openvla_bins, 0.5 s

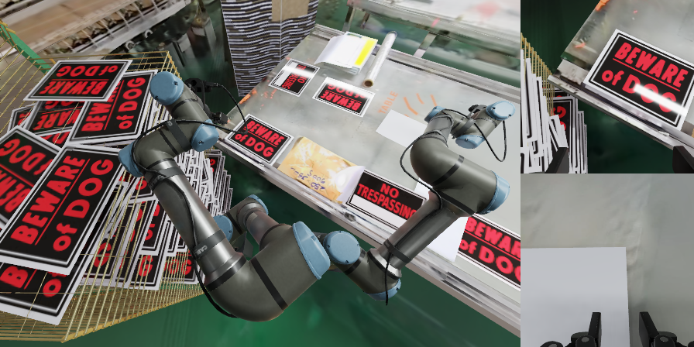R 1029 -209 1037, 32 11 94, 77 55 -33, 36. L -187 -200 755, 12 -2 99, 99 8 -12, 88. Camera 983, -6 -45 -89

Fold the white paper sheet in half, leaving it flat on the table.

142 138 157 128 128 128 105 128 128 128 128 128 128 255
